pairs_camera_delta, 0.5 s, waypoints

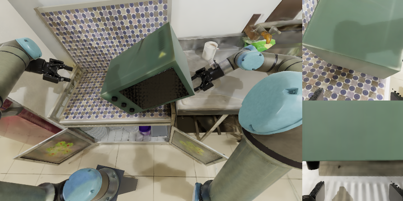R 249 -95 732, -74 42 53, -2 -80 61, 88. L -428 -138 646, 78 19 60, 26 77 -59, 88. Camera 752, -9 -56 -82

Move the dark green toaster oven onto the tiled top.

R: position x=-6 y=+2 z=+2 rotation rx=+0.1 ry=-0.4 rz=+0.2 | L: position x=-23 y=+7 z=-24 rotation rx=-0.8 ry=-4.4 rz=-1.8
